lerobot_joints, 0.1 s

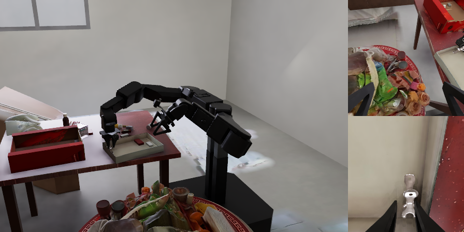R joints -98 7 113 -46 -91 62 67, 666 -38 48, 0 1 -100, 98 18 0, 25. L joints 94 -72 -66 132 85 50 -69, 511 291 256, 78 -14 -61, -17 -98 0, 99. Torso joints 204. Base. Camera 905 1555 803, -34 -88 -34, -93 36 0
{"right_j1.pos": -98.0, "right_j2.pos": 6.7, "right_j3.pos": 113.2, "right_j4.pos": -46.3, "right_j5.pos": -91.5, "right_j6.pos": 62.3, "right_j7.pos": 67.4, "right_grip.pos": 25, "left_j1.pos": 94.0, "left_j2.pos": -71.6, "left_j3.pos": -65.6, "left_j4.pos": 132.4, "left_j5.pos": 85.4, "left_j6.pos": 50.2, "left_j7.pos": -69.4, "left_grip.pos": 99, "t1.pos": 204.4, "forward.pos": 0.0, "left.pos": 0.0, "turn_left.pos": 0.0}

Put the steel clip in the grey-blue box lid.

{"right_j1.pos": -98.4, "right_j2.pos": 6.9, "right_j3.pos": 113.1, "right_j4.pos": -46.3, "right_j5.pos": -92.0, "right_j6.pos": 63.2, "right_j7.pos": 68.0, "right_grip.pos": 27, "left_j1.pos": 94.0, "left_j2.pos": -71.6, "left_j3.pos": -65.6, "left_j4.pos": 132.4, "left_j5.pos": 85.4, "left_j6.pos": 50.2, "left_j7.pos": -69.4, "left_grip.pos": 99, "t1.pos": 204.4, "forward.pos": 0.0, "left.pos": 0.0, "turn_left.pos": 0.0}
